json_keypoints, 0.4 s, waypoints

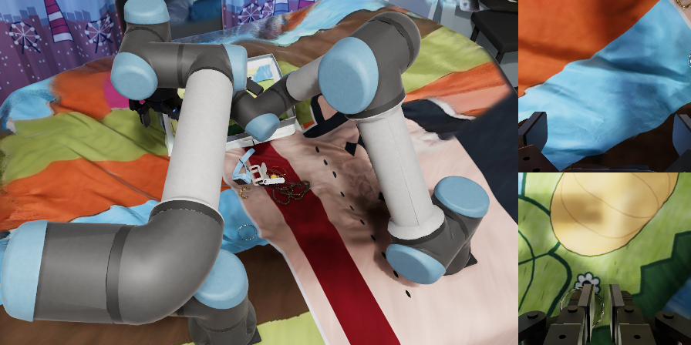R 565 30 75, 44 -34 -83, -80 -56 -20, 12. L 334 284 325, 1 1 -100, -64 -77 -2, 85. Camera -489 377 1104, 61 -23 -76, -35 -94 0
{"right": {"points": [512.1, 69.9, 175.0, 578.1, 38.4, 78.6, 552.7, 20.7, 72.2]}, "left": {"points": [333.4, 282.9, 445.1, 300.8, 244.2, 324.3, 368.1, 324.7, 326.0]}}

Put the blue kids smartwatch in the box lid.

{"right": {"points": [509.1, 72.7, 182.7, 574.2, 40.9, 85.7, 548.7, 23.4, 79.5]}}
